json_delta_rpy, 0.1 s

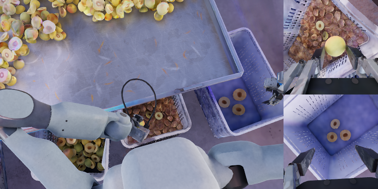R 222 -615 373, 9 12 -99, 88 -48 2, 86. L 246 -2 341, 10 -29 -95, -67 68 -28, 44. Camera 84 31 1438, 26 -7 -96, -26 -96 0

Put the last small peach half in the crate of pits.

{"right": {"position": {"x": 0.1, "y": 0.2, "z": 6.7}, "grip": 0.86}, "left": {"position": {"x": 0.3, "y": -0.3, "z": -11.5}, "rotation": {"roll": 0.0, "pitch": 0.5, "yaw": 0.8}, "grip": 0.40}}
